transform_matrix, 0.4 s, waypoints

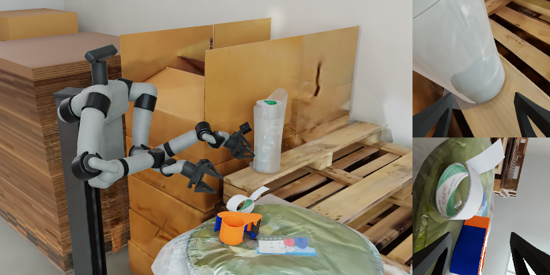R 502 -103 124, 94 -3 -34, 34 5 94, 60. L 517 292 109, 66 57 -48, 50 -82 -29, 64. Camera 1008 -1587 874, -32 88 -34, 94 35 0
right matrix: 0.012 0.338 0.941 0.502 0.998 0.050 -0.031 -0.103 -0.058 0.940 -0.337 0.124; gripper: 0.060
left matrix: 0.559 0.495 0.665 0.517 0.043 -0.818 0.574 0.292 0.828 -0.292 -0.479 0.109; gripper: 0.064

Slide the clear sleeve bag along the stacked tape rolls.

right matrix: 0.013 0.336 0.942 0.502 0.998 0.049 -0.031 -0.103 -0.056 0.941 -0.335 0.125
left matrix: 0.543 0.519 0.660 0.510 0.073 -0.813 0.578 0.307 0.836 -0.266 -0.480 0.093
